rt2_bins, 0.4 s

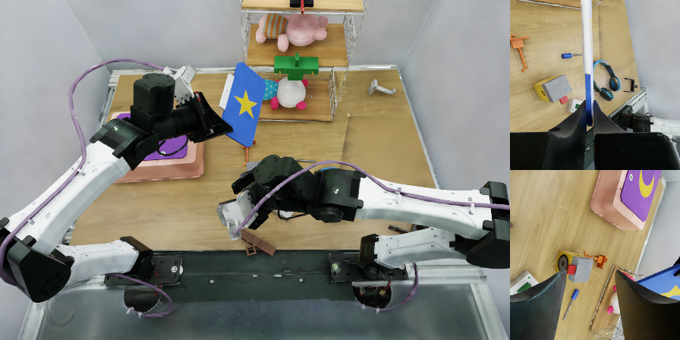R 143 9 228, 32 72 -62, 64 31 70, 55. L 273 59 287, 59 -66 -46, -23 -69 69, 5. Camera -167 -19 861, 49 2 -87, -1 -100 -2

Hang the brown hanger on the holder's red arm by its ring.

0 106 130 116 97 161 156 83 151 115 121 153 122 79 255
